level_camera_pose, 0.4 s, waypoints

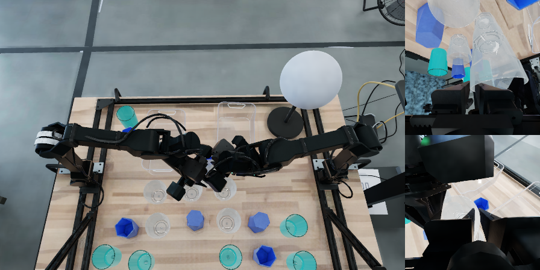R 35 806 288, -58 75 31, 56 9 82, 7. L 2 806 217, 62 70 -35, 57 -9 82, 7. Camera 1018, -1 90 43, 100 1 0
R509702322442575531556509582007 L501701304562570465557491582007

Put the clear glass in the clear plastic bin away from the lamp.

R509701322442575532556509582026 L501701304562570464557491582000
